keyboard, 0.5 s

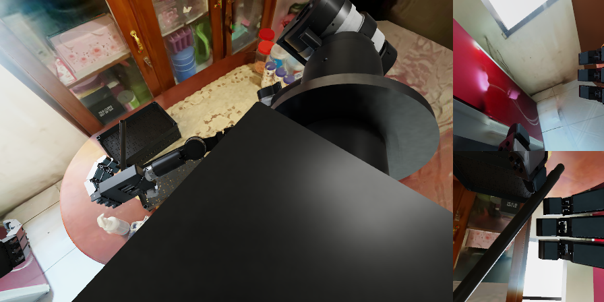R -365 684 295, -40 22 89, 87 41 28, 11, tips -110 -71 126, -96 -95 123, -65 -103 118, -43 -121 111. L -755 740 -3, -95 32 6, 11 14 98, 114, tips -112 42 144, -162 175 129, -136 197 129, -109 215 122. Base. Head -52 62. Camera 929, 0 88 47, 100 0 0

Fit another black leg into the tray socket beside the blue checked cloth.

R> d19 f33 s35 i16 q21 l6 x1
